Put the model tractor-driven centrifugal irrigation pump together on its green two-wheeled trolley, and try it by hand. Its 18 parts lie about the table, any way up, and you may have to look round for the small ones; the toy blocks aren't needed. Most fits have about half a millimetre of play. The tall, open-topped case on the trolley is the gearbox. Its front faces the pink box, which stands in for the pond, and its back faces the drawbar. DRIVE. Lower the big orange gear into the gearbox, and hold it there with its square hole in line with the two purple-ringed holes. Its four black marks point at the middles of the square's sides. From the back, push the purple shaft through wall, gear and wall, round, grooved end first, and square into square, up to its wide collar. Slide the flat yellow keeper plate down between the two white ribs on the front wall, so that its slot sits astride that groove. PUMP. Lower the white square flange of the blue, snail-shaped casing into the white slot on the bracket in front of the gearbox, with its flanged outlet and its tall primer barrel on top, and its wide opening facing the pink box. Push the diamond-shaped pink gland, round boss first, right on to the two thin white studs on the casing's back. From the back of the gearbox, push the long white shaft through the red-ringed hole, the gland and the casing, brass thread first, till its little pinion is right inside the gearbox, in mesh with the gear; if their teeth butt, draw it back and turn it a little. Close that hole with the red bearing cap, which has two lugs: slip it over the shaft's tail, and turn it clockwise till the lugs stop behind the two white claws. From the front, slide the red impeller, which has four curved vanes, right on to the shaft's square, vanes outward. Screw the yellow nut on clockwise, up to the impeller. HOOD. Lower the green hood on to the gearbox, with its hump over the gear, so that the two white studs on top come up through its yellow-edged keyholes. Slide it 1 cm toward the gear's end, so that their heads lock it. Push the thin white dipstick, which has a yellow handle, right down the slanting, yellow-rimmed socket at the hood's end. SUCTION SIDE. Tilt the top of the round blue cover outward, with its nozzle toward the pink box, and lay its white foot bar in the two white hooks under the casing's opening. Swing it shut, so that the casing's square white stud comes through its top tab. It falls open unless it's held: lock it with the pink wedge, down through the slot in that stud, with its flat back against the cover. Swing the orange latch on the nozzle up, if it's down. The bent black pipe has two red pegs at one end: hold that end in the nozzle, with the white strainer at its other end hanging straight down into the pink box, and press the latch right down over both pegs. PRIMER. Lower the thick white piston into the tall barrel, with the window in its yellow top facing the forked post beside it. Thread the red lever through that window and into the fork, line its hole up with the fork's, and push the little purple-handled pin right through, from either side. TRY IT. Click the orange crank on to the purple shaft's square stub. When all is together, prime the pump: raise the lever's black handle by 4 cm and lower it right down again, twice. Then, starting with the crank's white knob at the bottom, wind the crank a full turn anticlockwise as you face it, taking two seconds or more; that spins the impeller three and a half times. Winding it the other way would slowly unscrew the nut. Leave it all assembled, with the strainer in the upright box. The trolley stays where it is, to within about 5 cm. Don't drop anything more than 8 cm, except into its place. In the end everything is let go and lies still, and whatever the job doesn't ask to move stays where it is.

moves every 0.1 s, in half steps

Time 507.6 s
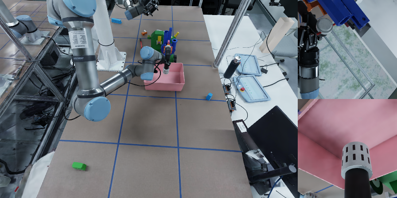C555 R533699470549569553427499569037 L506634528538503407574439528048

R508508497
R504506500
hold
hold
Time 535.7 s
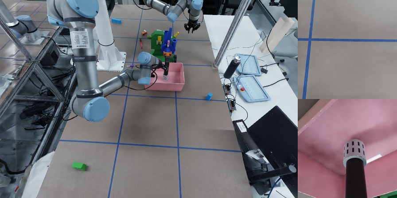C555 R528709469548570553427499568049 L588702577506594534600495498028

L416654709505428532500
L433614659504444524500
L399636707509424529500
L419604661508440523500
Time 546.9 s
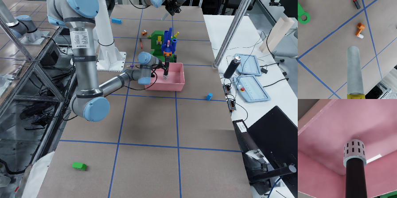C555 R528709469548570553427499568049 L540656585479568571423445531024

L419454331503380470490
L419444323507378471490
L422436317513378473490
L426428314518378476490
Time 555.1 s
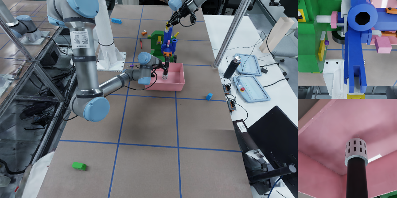C555 R528709469548570553427499568049 L529653518429571503496501400024

L500514500
L500512500
L500510500
L500510500
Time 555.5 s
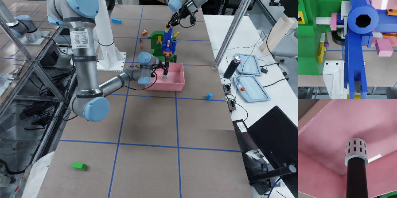C555 R528709469548570553427499568049 L529654518429571503496501400024

L500508498
L500508498
L500508498
L500508500
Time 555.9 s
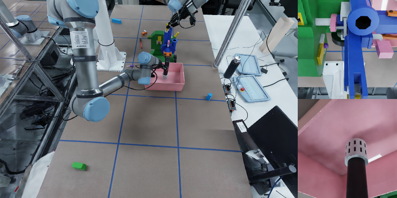C555 R528709469548570553427499568049 L529656518429571503496501400024

L500508500
L500508500
L500506500
L500506500
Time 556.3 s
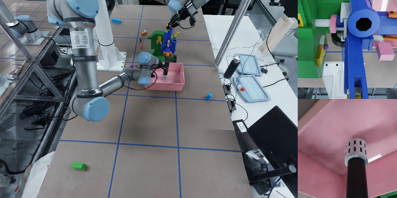C555 R528709469548570553427499568049 L529657518429571503496501400024

L500506500
L500506500
L500506500
hold
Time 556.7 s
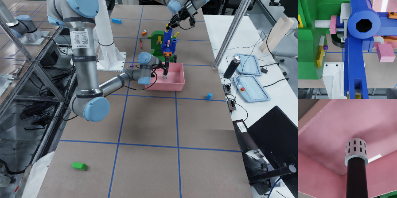C555 R528709469548570553427499568049 L529657518429571503496501400024

hold
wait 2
L500502500498502500520
L500502500498502502520
L500502500500502502520
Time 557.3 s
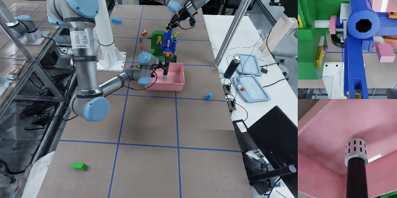C555 R528709469548570553427499568049 L529657518429571503496501400024

L500502500500502502520
L506490499500500500520
L512474497500500500507
L516462494
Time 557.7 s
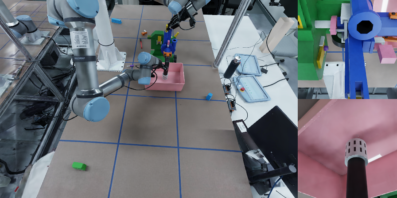C555 R528709469548570553427499568049 L529658519429570504495501400044

L522454496
L522452498
L518462498
L512472499
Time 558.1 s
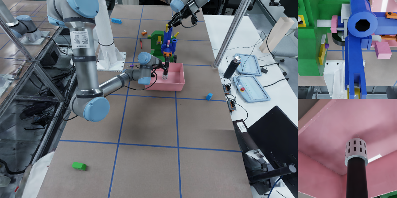C555 R528709469548570553427499568049 L532654518428570504496501400044

L508480499
L506486499
L504488498
L502490498
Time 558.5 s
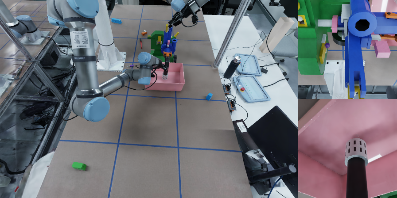C555 R528709469548570553427499568049 L532652518428570504496501400044

L502490498
L502494500
L500496500
hold
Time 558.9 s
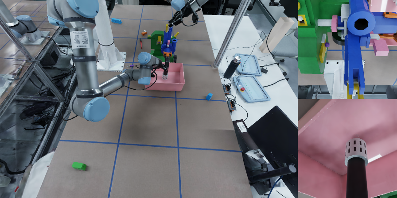C555 R528709469548570553427499568049 L533651518429570504496501400044

hold
hold
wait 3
R474506502501500506500
R404518507498502522500 L500504502
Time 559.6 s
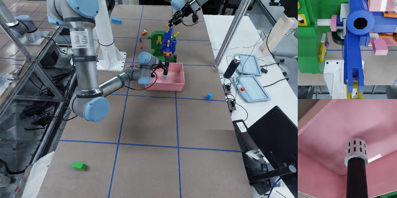C555 R528709469548570553427499568049 L532651518429570504495500400044

R310528510494506543500 L500504502
R221526507490510563500
R257518505491508553500
R230502494486510560500
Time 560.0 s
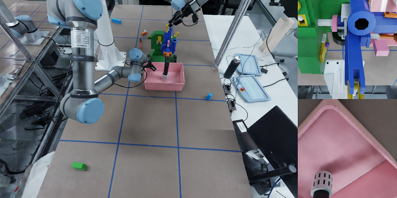C555 R501712470534580549430486570049 L533651518429570504496501400044

R241484485483510556500
R275476481485508550500
R338478483487506535500
R398482488492504523500
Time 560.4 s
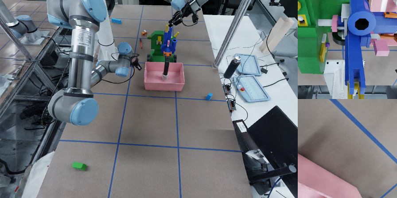C555 R474711469518588543437477574049 L533651518429570504496501400044

R445490493495502513500
R474494497499500506500
R486498497
R494498499
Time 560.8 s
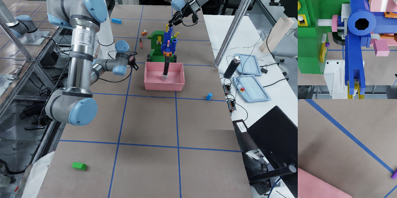C555 R470710468515590542438475575049 L532652518429570504496501400044

hold
hold
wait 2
R503510506498502500500
R508532521495508507500
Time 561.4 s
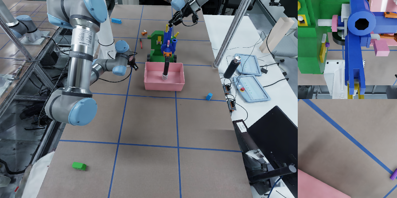C555 R469709468514590542438475574049 L532652518429570504496501400044

R514566545489516513500
R519602575482526520500
R522630606474536527500
R521642639469546529500
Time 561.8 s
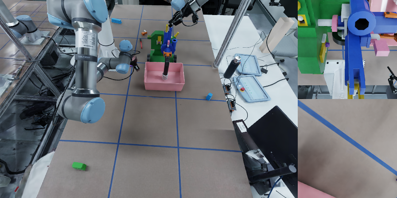C555 R471720476511593535447476582049 L532652518429570504496501400044

R518640665463552532500
R512624686459556532500
R503598695457556530500
R495568693458554526500
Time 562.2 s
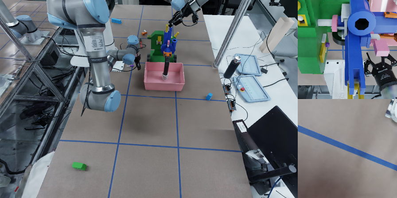C555 R473736497504598518470484594049 L532652518429570504496501400044

R487538680460550522500
R485514654466542517500
R485502618473532513500
R489496577483520508500
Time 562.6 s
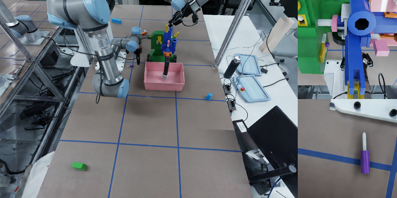C555 R472739516498600503488497599049 L532652518429570504496501400044

R492496545490512503500
R496498522494506503500
R497498512
R499500506
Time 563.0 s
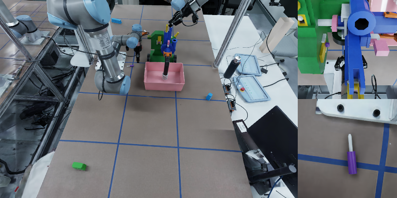C555 R471739519497600500492500600049 L532651518429570504496501400044

hold
hold
hold
hold
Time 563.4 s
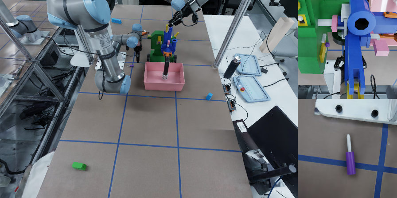C555 R471739520497600499492500600049 L532651518429570504496501400044

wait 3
R477528494499494510500
R432576482495484533500
R411600476494478545500
R421588477496482541500
R444562483497486528500
